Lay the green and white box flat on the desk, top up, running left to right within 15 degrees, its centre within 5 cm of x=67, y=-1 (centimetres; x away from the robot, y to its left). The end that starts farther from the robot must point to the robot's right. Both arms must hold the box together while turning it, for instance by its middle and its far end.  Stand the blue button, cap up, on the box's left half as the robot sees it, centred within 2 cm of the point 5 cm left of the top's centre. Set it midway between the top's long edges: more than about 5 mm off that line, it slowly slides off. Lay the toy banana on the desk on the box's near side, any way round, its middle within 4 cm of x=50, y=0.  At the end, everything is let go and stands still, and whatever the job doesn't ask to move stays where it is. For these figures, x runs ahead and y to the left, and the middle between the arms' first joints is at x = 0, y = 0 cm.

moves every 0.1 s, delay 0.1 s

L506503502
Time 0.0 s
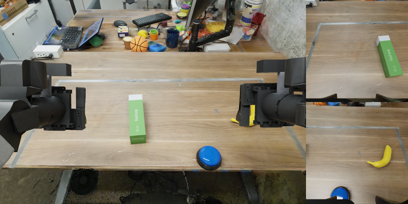C547 R565605331497568573600501503073 L444607332498569572600505499074

L511506504501499500500
L522512509
L530519512501496499500
L534528514499495499500
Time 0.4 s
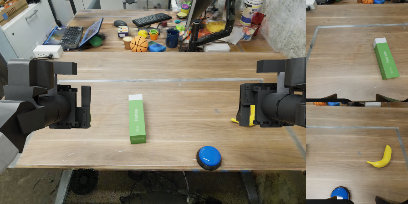C547 R565605331497568573600501503073 L451606334500566575600504497074

L533535515498493500500
L528534514498492500500
L527532514499491500500
L528530515500491500500
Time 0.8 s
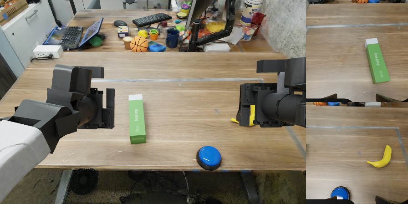C547 R565605331497568573600501503073 L463613339498567575600504499074

L529530516501491500500
L531532516500491500500
L531532515500491500500
L528529514501492501500
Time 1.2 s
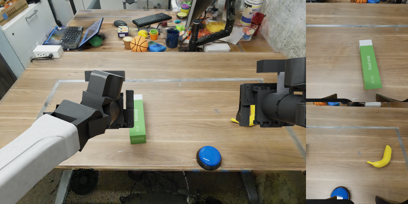C547 R565605331497568573600501503073 L475621343495566575600504503074

L526527517502492500500
L525525522503493500500
L520520521503493499500
L513521522503495499500
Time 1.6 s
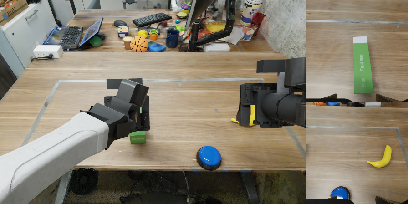C547 R565605331497568573600501503073 L483630348491566575600505507074

L507521521502496499500
L504521521502497500500
L503521519
L501519516
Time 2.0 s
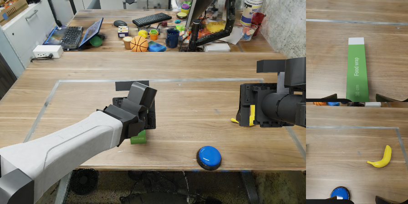C547 R565605331497568573600501503073 L486635353491565575600504508074

L499515514
L498513512
L498512511
L498513510
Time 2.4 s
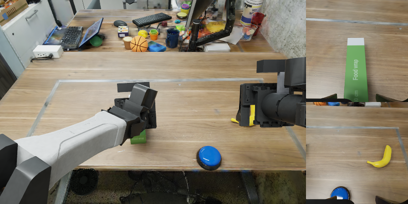C547 R565605331497568573600501503073 L486638356490564576599504510074

L498514509
L498515508
L498514507
L499512505
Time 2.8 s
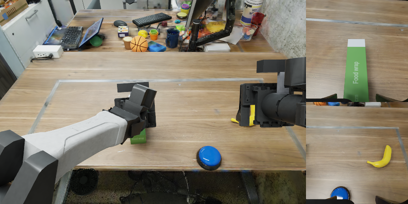C547 R565605331497568573600501503073 L486640358490564576599503511074

L499510503
L500509502
L500509502
L499509502
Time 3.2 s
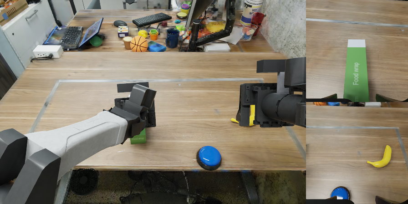C547 R565605331497568573600501503073 L486640358490563577599503511074

L499509501
L499509501
L499509501
L499509501
L499509501
L499509501
L499509501
L499507500
L500504501
L500503500
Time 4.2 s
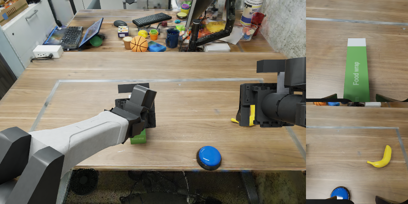C547 R565605331497568573600501503073 L485641359489564576599504510074

L500503500
L500503500
L500503500
L500503500
L500503500
L500503500
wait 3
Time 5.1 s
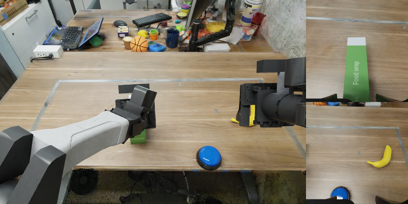C547 R565605331497568573600501503073 L485642358489564576599505510074

hold
L499509505
L498517511
L498530511
L499537508
L501534503
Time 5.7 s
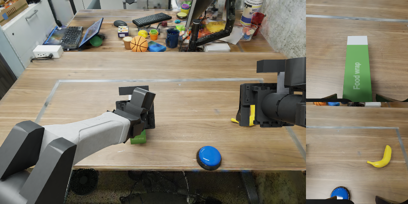C547 R565605331497568573600501503073 L485649362489565575599505511074

L500531499
R493502503499500500500 L499522497
R486503507497499500500 L499515497
R475507513495499500500 L499509497500500500460
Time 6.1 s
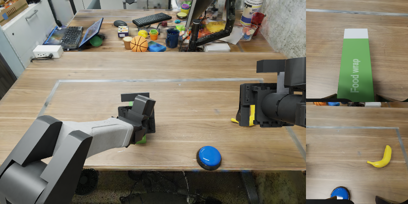C547 R564604331497568574600501504073 L485656363489564576599504510074

R468511517492499500500 L498507496500500500460
R464517517489500500500 L498501492498500500460
R464519516487501499500 L499493490498500500460
R476516509489502499500 L499492490498500500460
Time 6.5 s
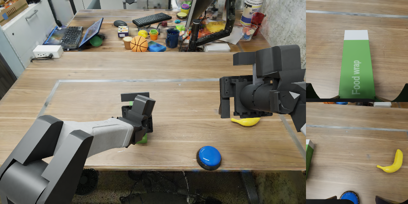C547 R551605339493572569600502509073 L486656364490563577599504510050

R478516507490503499500 L501477487498500500460
R479516506489503499500 L502463485
R480515507490502499500 L502458485
R478516507490501499500 L509450482
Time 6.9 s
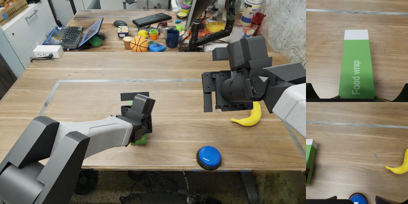C547 R542607344493575565600502509073 L484653361488567574599507510050

R479518504489501498500 L515446479504499498490
R479516505490501498500 L517444476504498498490
R478517505490501498500 L519453471505497498490
R480518504489501498500 L519464467505496498490
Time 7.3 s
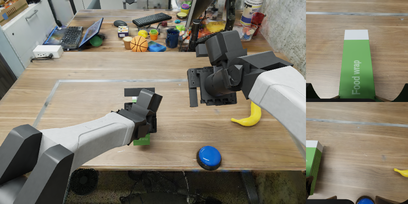C547 R535609347492579561599502510073 L491643354491567573600506507050

R480518504489501498500 L518475462504495499490
R480518503489501498500 L517484459503495499490
R480519501489501497500 L514490457503495500490
R480519500489501497500 L511493456503494500490
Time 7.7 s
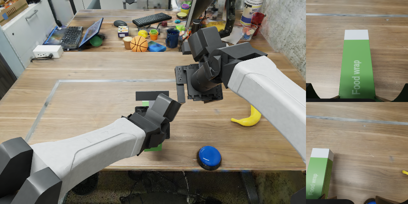C547 R527610351491582556599503511073 L501639343493567574600505505050

R488517497491501497500 L502491470503493500490
R487519495490502497500 L503489472504493499490
R485520494490502497500 L506488470505493498490
R480520497490501497500 L508488467505493499490
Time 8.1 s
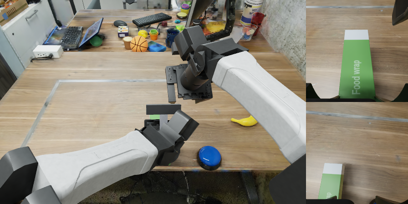C547 R521612353492585553599503511073 L506641333491567573600506507050

R485520495491501497500 L506489471505495499490
R485521491490501497500 L502489478505495499490
R486521490490502497500 L497488485505494499490
R484520491490502497500 L493488489505493499490
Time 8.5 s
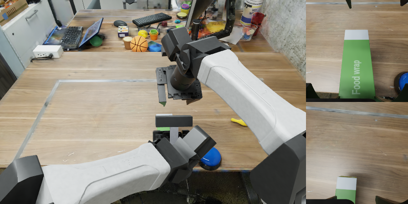C547 R515614353491587549599503512073 L512641325492567574600506506050

R485521490491502497500 L494487490505494499490
R489521489491502496500 L497487490505496499490
R495518490492502496500 L496487493505496499490
R496516493493502497500 L494486496505496499490
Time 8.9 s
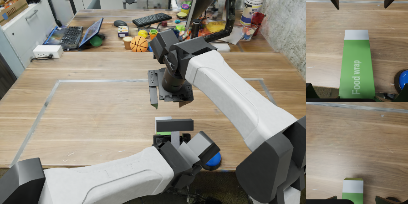C547 R510616352492589545599504512073 L512641322490567573600506508050

R496516494493502497500 L493486499505496499490
R495516494493501497500 L493486500505497499490
R493518493493501497500 L494486500505497499490
R493518491493501496500 L494486500505497499490
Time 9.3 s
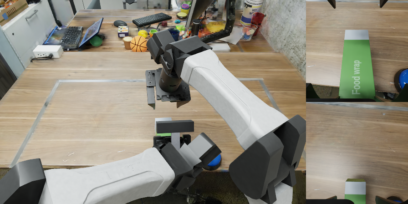C547 R508617352492589544599504511073 L512642321490567573599506508050

R496517492494501497500 L494486500505497499490
R499515493494501497500 L494486500505497499490
R502514494495501497500 L494486500505497499490
R502513495495501497500 L495486500505498499490
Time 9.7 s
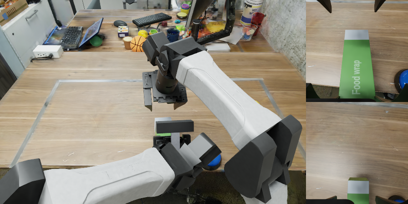C547 R506618351492590543599504511073 L512641322489566574599506509050

R502513495495501497500 L496490500504498499490
R502513495495501497500 L497496499
R502513496495501497500 L497502499
R502514496495501497500 L497504498
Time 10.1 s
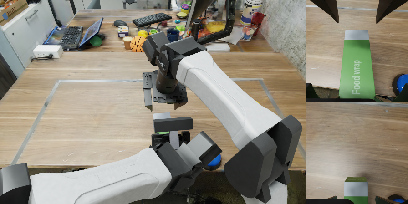C547 R506618351492590542599503511073 L511637322489564576599504511050

R501514496496501497500 L497504498
R502514496496501497500 L498504498
R502514496495501497500 L498504498
R502514496495501497500 L498503498
R502514496496501497500 L498503498
R502514496496501497500 L498503498
R502514496496501497500 L498503498
R502514496496501497500 L498503499
R502515496496501497500 L498503499
R502515496496501497500 L498503499
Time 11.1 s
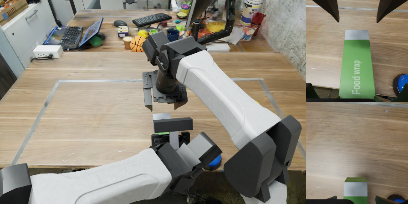C547 R506618350492590542599503511073 L511637322488564576599504511050

R501513497496501497500 L499502499
R500510497497501498500 L499502499
R500510498497501498500 L499502500
R500509497497500498500 L499502500
R500510498497500498500 L499502500
R500510497497500498500 L499502499
R500509497497500498500 L499502500
R500509497497500498500
R500509497497500498500
R500510497497500498500
R499524494497500498500
R498538490497500498500
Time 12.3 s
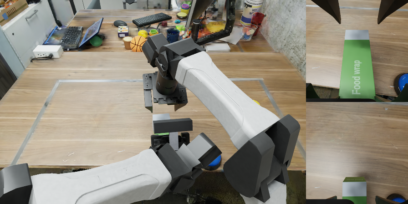C547 R507620350494591541599502510073 L511638322488564576599505511050

R498536489
R496527497
R494518507508500505500
R495506510509500505500
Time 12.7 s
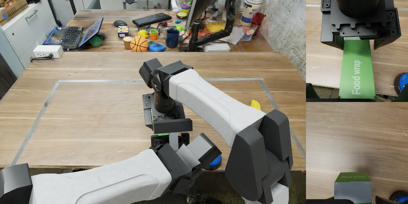C547 R508638345498595532599498511073 L511638321488564576599505511050

R495501511508501505500
R494497512508501505500
R497496508506501503460
R499494504504500502460
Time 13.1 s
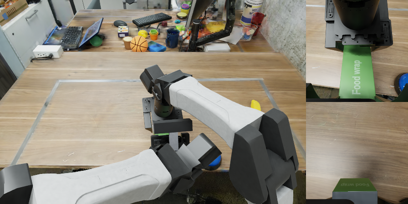C547 R506642346496593536599500511058 L511638321488564576599505511050

R500490503504500502460
R502491503504500501460
R502491503503501501460
R502491503503501501460
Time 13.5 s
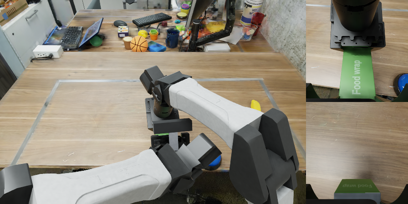C547 R506642346495593536599501511050 L511638322488564576599504512050

R502491503503501501460
R504488509503506503490 L498499505499506503490
R507486514503511504490 L496497511499511505490
R510485522503518507490 L493497518499519507490
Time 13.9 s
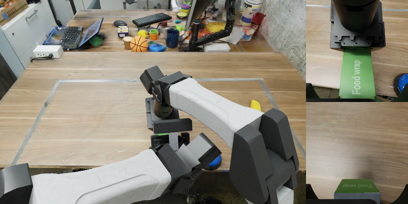C547 R506641348494593537600502509050 L511637323489563577599505509050

R512488525502523508490 L491499522499525509490
R515494525501527508490 L491503524497528509490
R518498525500528508490 L492506525497530510490
R519498524500529508490 L493506526497531510490
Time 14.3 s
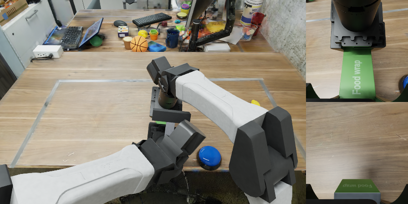C547 R508638356495591541598512487050 L507635331501561579598514488050

R519497523501530508490 L492506527499531511490
R518496521502530508490 L492505527500532510490
R518496520503530508490 L492505527500532510490
R517495519504530507490 L492505528501531510490
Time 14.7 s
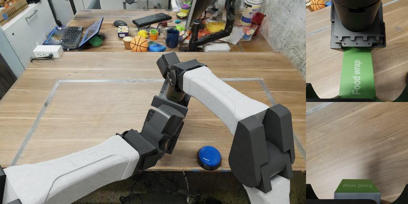C547 R512638364498590544589522460050 L504635340518561577589523460050

R516495520505529507490 L492506530502530509490
R516496520505529506490 L493507532503530509490
R517497521506529506490 L495508534504530508490
R518496520506530505490 L496507536504530508490
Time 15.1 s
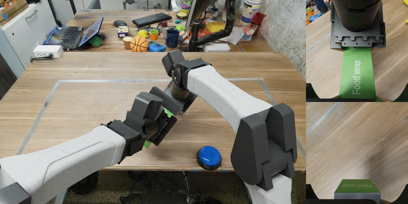C547 R514637370503588548573531439050 L500635349534560573573532439050

R518495519507530505490 L496506536505530508490
R516495518508530504490 L496506536506530507490
R514495517508529504490 L496506536506530506490
R513497515508529503490 L496507536506530506490
